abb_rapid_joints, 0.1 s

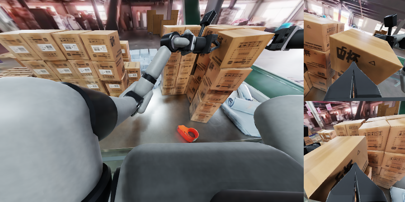R joints -12 49 61 -122 59 79 -42, 496 -395 577, 88 42 -21, 40 -90 -15, 0. L joints -41 -11 -24 -101 46 54 -17, 528 -254 556, 19 -98 -8, -94 -20 26, 0. Torso joints 680. Base. Camera 62 62 655, 71 0 -70, -1 -100 -1
T_ROB_R: MoveAbsJ [-12.2,49.0,60.7,-121.9,59.1,79.2,-42.3], vmax, fine, tool0;
T_ROB_R: g_MoveTo 0.0;
T_ROB_L: MoveAbsJ [-40.7,-10.8,-24.3,-101.1,46.4,54.3,-16.7], vmax, fine, tool0;
T_ROB_L: g_MoveTo 0.0;
Set_torso [680.0];
Set_base [0.0,0.0,0.0];

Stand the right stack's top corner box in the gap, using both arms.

T_ROB_R: MoveAbsJ [-13.5,51.4,60.2,-120.4,62.5,79.2,-40.0], vmax, fine, tool0;
T_ROB_R: g_MoveTo 0.6;
T_ROB_L: MoveAbsJ [-42.7,-12.0,-22.5,-100.4,47.0,55.9,-16.0], vmax, fine, tool0;
T_ROB_L: g_MoveTo 0.1;
Set_base [-0.3,0.0,0.0];
